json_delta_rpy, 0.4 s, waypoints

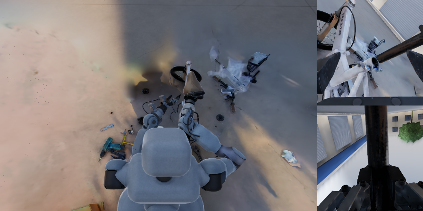R 629 -223 562, 97 -23 6, 23 97 4, 18. L 600 -107 491, 78 -62 -10, -40 -61 68, 91. Camera -134 27 1565, 51 0 -86, 0 -100 1

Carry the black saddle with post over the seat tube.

{"right": {"position": {"x": -0.1, "y": 0.0, "z": -0.5}, "rotation": {"roll": -0.1, "pitch": 0.1, "yaw": 0.0}, "grip": 0.00}, "left": {"position": {"x": -0.1, "y": -11.1, "z": 5.9}, "rotation": {"roll": -17.8, "pitch": 17.7, "yaw": -1.5}, "grip": 0.91}}
